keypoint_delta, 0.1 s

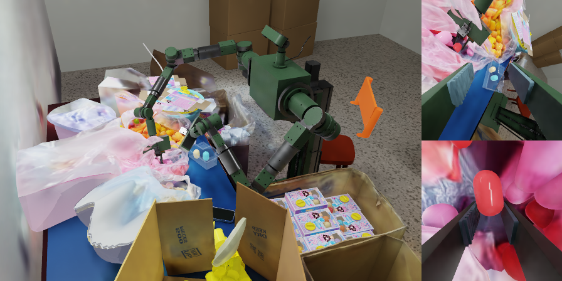R -270 1267 1619, 14 94 -32, -91 -1 -41, 32. L -109 1031 1530, -24 64 73, 48 -57 67, 52. Camera 1286, 0 56 83, 100 0 0

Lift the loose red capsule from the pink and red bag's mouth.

R498500503493500497507500504 L500500500498502497502497503
